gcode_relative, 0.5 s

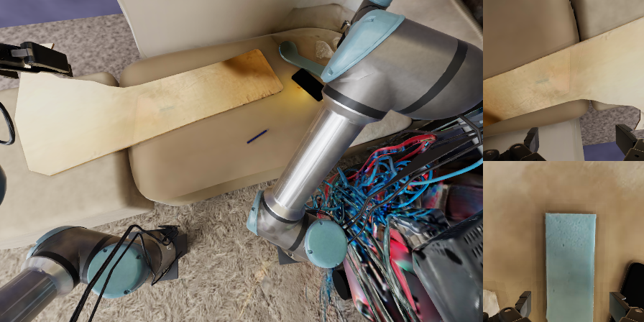R 671 -518 33, 0 0 -100, -83 56 0, 88. L 379 306 414, 47 1 -88, 1 100 2, 88. Camera 77 -11 743, 28 -9 -96, -11 -99 6

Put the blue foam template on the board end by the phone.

T1 G91 G1 X2.0 Y0.4 Z-16.7 A0.0 B0.0 C0.0 S82.2
